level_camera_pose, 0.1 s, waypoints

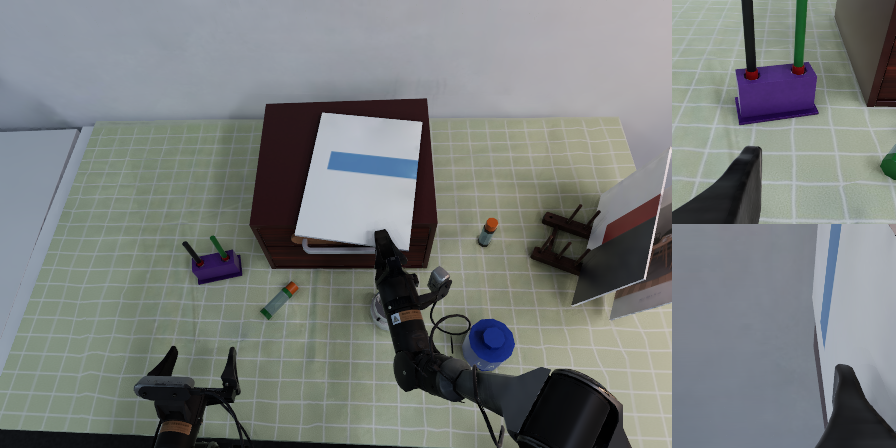R 23 732 360, -21 -1 98, 0 100 1, 36. L -299 799 186, 4 30 95, 100 0 -4, 100. Camera 945, -7 88 48, 100 8 0
R506683340479499598500600501036 L425700296504530595600500496100

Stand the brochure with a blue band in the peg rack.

R506683340478500598500600500000
